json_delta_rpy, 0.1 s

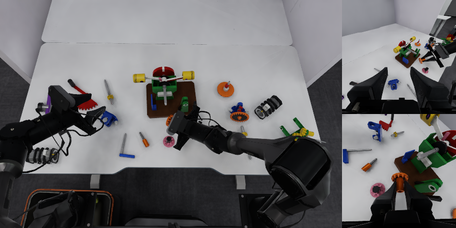R 291 -23 69, 48 52 -70, 86 -43 27, 18. L 286 226 236, 66 -58 -48, -66 -75 0, 57. Camera -1 3 849, 39 -1 -92, 1 -100 2

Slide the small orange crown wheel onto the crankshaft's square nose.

{"right": {"position": {"x": 0.2, "y": 1.5, "z": 1.5}, "rotation": {"roll": 2.6, "pitch": 1.1, "yaw": -2.9}, "grip": 0.00}, "left": {"grip": 0.58}}
